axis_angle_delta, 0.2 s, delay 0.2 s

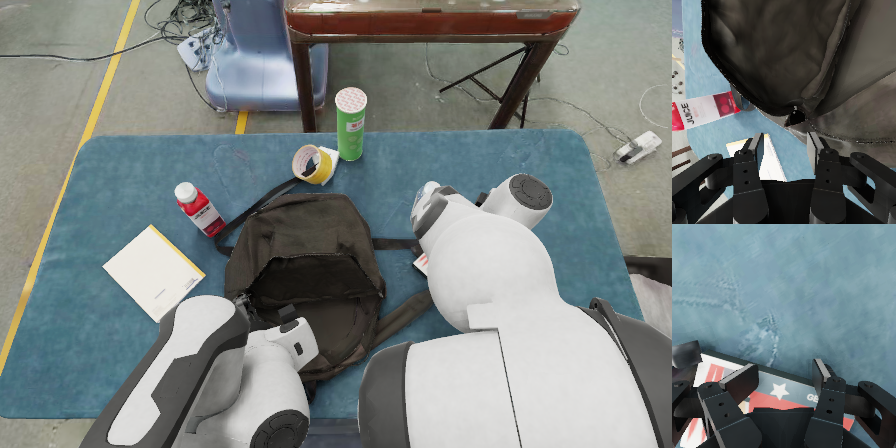R 490 -323 19, 0 1 -100, -50 -87 -1, 50. L 348 150 137, 55 33 -76, -71 -28 -64, 40. Camera 222 -31 861, 39 1 -92, -2 -100 -2

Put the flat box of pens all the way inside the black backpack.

right position: -1.8 0.7 0.0; rotation: -0.60 0.39 -0.70 1.1; gripper: 5.0
left position: 0.0 0.0 0.0; rotation: 0.49 0.48 -0.73 0.1; gripper: 4.0
